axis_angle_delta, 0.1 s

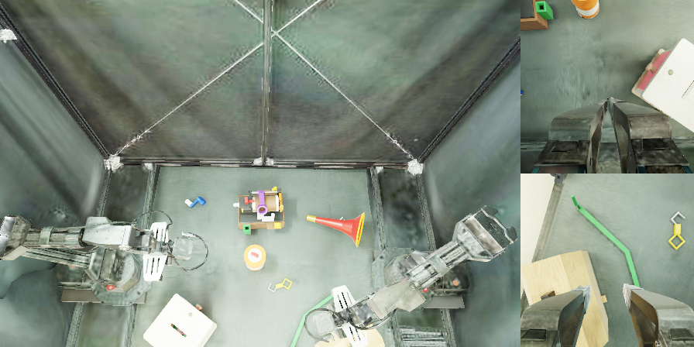R -151 -196 175, -9 30 -95, 95 30 1, 33. L 1 255 237, -1 -30 -96, -100 0 1, 0. Camera -229 12 1245, 45 0 -89, 2 -100 1

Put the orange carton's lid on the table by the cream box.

right position: 1.5 2.8 0.4; rotation: -0.46 -0.23 -0.86 4.5; gripper: 3.4
left position: 0.0 0.0 0.0; rotation: 0.10 0.56 0.82 0.1
